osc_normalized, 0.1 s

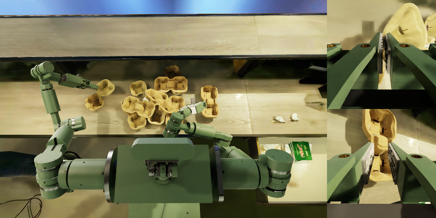R 405 -227 153, 48 -48 -73, -2 -84 54, 20. L 540 427 104, 16 -56 -81, -1 -82 57, 3. Camera -40 -5 1270, 35 0 -94, 0 -100 -1

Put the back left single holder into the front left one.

[0.000, 0.000, 0.000, 0.000, 0.000, 0.000, 0.48, -0.122, 0.131, 0.004, -0.011, -0.002, -0.125, 0.96]
